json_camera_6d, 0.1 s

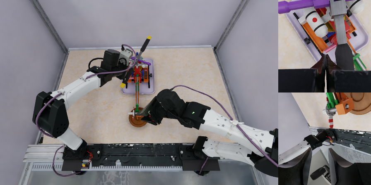R 12 105 691, -65 3 76, 55 72 43, 34. L -72 -113 858, 45 -28 85, 83 48 -28, 0. Camera 855, -2 -49 -87
{"right": {"position": [0.012, 0.105, 0.691], "rotation": [0.529, -0.698, 0.482, 0.547, 0.715, 0.435], "gripper": 0.034}, "left": {"position": [-0.072, -0.113, 0.858], "rotation": [0.335, -0.831, -0.445, 0.829, 0.484, -0.279], "gripper": 0.000}}

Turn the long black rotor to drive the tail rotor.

{"right": {"position": [0.012, 0.105, 0.691], "rotation": [0.529, -0.698, 0.482, 0.547, 0.715, 0.435], "gripper": 0.034}, "left": {"position": [-0.073, -0.122, 0.843], "rotation": [0.286, -0.828, -0.482, 0.844, 0.456, -0.283], "gripper": 0.000}}
